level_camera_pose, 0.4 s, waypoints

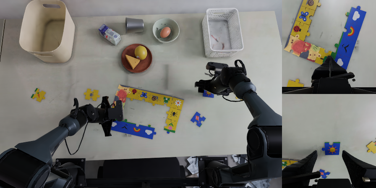R 311 802 187, 0 100 -1, 99 0 -14, 75. L -113 820 72, 35 94 5, 11 1 -99, 0. Camera 834, 0 98 21, 100 0 0
R578700297500600499599500486075 L472705268535594505511501401000

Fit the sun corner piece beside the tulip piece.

R578706297501600499599499486076 L471706267533594503510500400000
